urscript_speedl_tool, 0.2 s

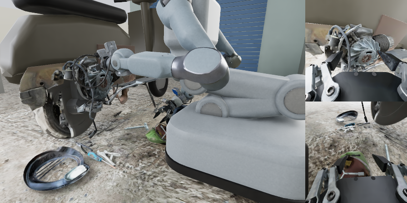R 27 431 1104, -73 59 -36, -49 -8 87, 81. L -297 79 962, -62 17 76, 74 -20 65, 101. Camera 551, 0 26 96, 100 1 0

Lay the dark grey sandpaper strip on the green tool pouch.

speedl(in_tool([0.025, 0.084, -0.178, 0.01, 0.02, -0.02]), a=5) # right
rq_move(0) # right
speedl(in_tool([0.000, 0.000, 0.000, 0.00, 0.00, 0.00]), a=5) # left
rq_move(0) # left
